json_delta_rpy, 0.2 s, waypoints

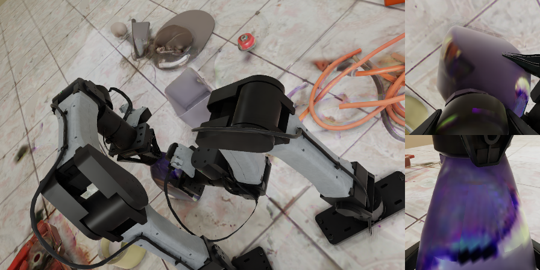R 280 171 106, 67 73 -12, 74 -67 0, 67. L 302 197 179, -1 1 -100, -36 -93 -1, 49. Camera -225 -83 708, 67 18 -72, -29 -83 -48

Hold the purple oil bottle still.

{"right": {"grip": 0.53}, "left": {"position": {"x": 0.4, "y": -1.1, "z": -6.7}, "rotation": {"roll": -0.6, "pitch": 1.4, "yaw": -3.3}, "grip": 0.35}}
